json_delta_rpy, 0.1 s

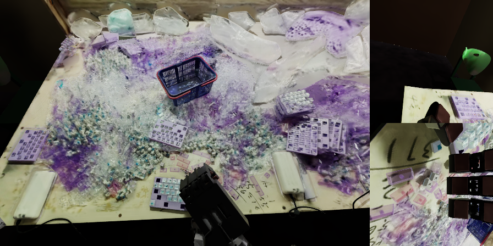R 301 -48 38, 25 81 -52, 97 -20 16, 26, tips -22 93 159, -34 117 146, -40 138 124, -38 157 98. L 273 502 226, 55 4 -83, -52 -76 -38, 122, tips -34 -91 164, 70 -223 214, 64 -250 188, 61 -267 155. Camera 215 1 619, 53 -3 -85, -3 -100 2

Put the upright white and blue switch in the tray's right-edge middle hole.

{"right": {"position": {"x": 0.2, "y": -0.3, "z": -0.8}, "rotation": {"roll": 0.0, "pitch": 0.0, "yaw": -1.1}, "grip": 0.22}}
